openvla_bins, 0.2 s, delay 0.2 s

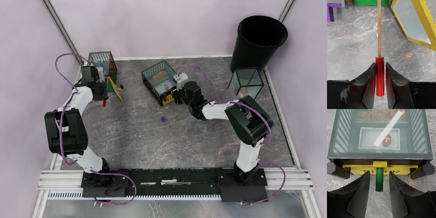R 61 -83 1027, -49 -48 73, 83 -49 24, 30. L -307 -62 1025, -1 -9 100, 100 -9 0, 14. Camera 949, -4 -50 -86

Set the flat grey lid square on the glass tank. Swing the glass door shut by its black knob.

134 131 116 127 129 128 92 129 148 119 125 129 130 0
